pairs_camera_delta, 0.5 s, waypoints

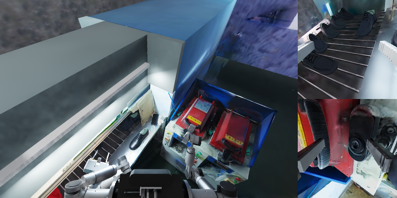R 376 297 1150, 35 9 93, -44 89 8, 62. L -393 460 1063, 1 -45 89, 95 29 13, 92. Camera 1267, 0 -68 -73

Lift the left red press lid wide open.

R: position x=+2 y=-23 z=+7 rotation rx=+29.5 ry=+7.5 rz=-15.6 grip=-1
